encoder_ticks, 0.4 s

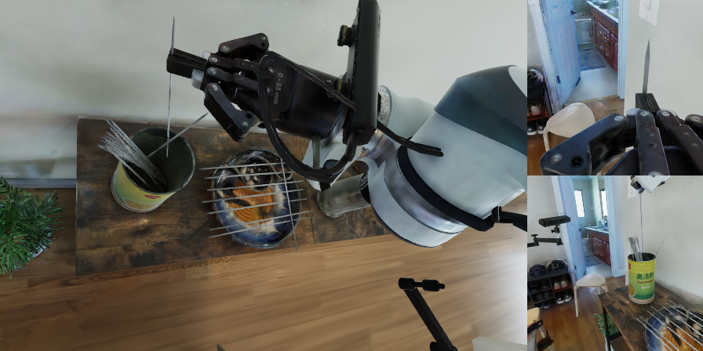R joints -9 3 -3 -111 81 101 67, 631 111 490, 30 93 -22, 95 -31 -2, 3. Camera 447 197 769, 20 -51 -84, -12 -86 49
1945,2086,2009,782,2966,3192,2814,3

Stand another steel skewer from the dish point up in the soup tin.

1929,2187,2002,711,2998,3186,2624,0
